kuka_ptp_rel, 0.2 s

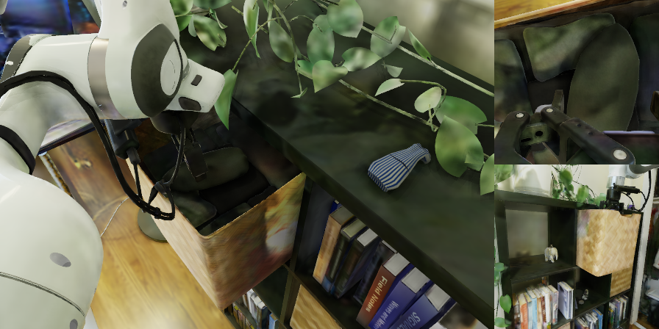R joints 101 -42 -65 -111 -44 94 59, 521 110 395, 12 -4 -99, 27 96 0, 86. Camera 300 -300 906, 43 50 -75, 75 -66 0

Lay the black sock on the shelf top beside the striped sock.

PTP_REL {A1 -0.13, A2 -0.10, A3 -1.83, A4 -2.33, A5 -0.94, A6 2.80, A7 0.38}
GRIP(84.9)
